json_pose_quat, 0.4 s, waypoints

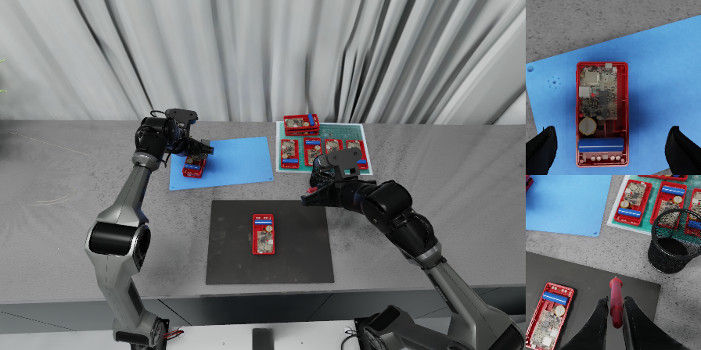R 272 -142 222, 62 25 -74, 30 -95 -7, 9. L 473 210 112, 51 -13 -85, -20 -98 3, 80. Camera -95 18 821, 56 -2 -83, -1 -100 2
{"right": {"position": [0.272, -0.142, 0.222], "rotation": [0.086, -0.924, -0.130, -0.349], "gripper": 0.009}, "left": {"position": [0.473, 0.210, 0.112], "rotation": [0.040, 0.957, -0.093, 0.273], "gripper": 0.080}}

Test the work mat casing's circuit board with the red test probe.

{"right": {"position": [0.335, -0.186, 0.251], "rotation": [0.069, -0.911, -0.102, -0.395], "gripper": 0.000}}
